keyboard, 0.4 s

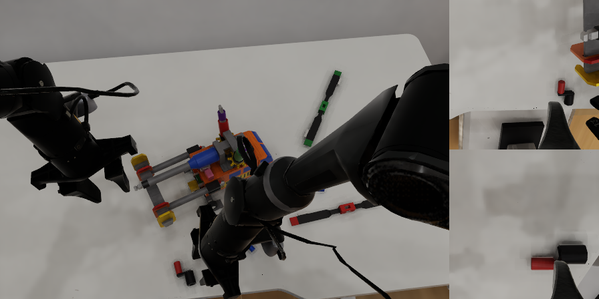R -33 661 172, -32 94 -11, 31 0 -95, 38. L -172 539 257, 24 97 -7, 94 -22 28, 39. Camera 718, 0 86 51, 100 0 0

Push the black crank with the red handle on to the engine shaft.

L> w1 x1
